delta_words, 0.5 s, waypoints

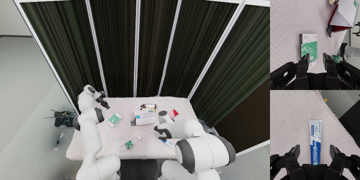R 324 1055 415, 27 94 -19, -58 0 -82, 65. L -285 1038 730, 70 58 -42, 50 -81 -31, 30. Camera 1163, 1 72 70, 100 -2 0

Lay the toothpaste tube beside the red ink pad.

R left 10 down 9 away 7 tipnear 1 tipright 1 open 1 L near 2 tipaway 0 close 1
